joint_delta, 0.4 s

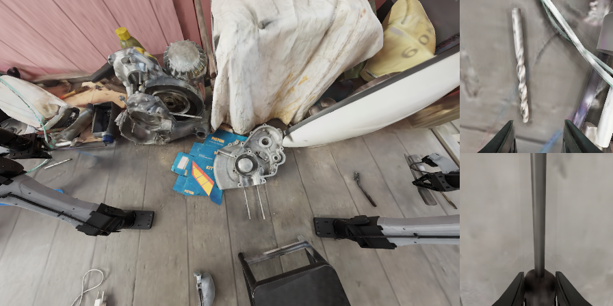R joints -62 118 90 -59 -1 -74, 188 -784 48, 4 -2 -100, 20 -98 2, 22. L joints 55 136 123 -71 -10 -58, 260 850 75, -7 19 -98, 92 39 1, 36. Camera 92 3 612, 34 3 -94, 3 -100 -2

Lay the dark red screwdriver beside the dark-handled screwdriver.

R489530477525513504478 L509516485516492482499
